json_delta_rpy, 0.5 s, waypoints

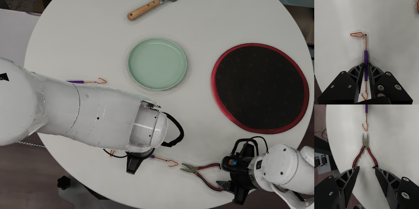R 273 -213 31, 11 32 -94, 95 -30 1, 44. L 339 2 15, 0 0 -100, 95 -30 0, 7. Camera 148 0 865, 36 -5 -93, -2 -100 5

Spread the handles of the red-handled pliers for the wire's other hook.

{"right": {"position": {"x": -2.3, "y": 0.4, "z": -1.4}, "rotation": {"roll": 0.0, "pitch": 0.6, "yaw": 0.0}, "grip": 0.77}, "left": {"position": {"x": -2.9, "y": -7.9, "z": 0.1}, "rotation": {"roll": 0.1, "pitch": 0.0, "yaw": 0.0}, "grip": 0.00}}
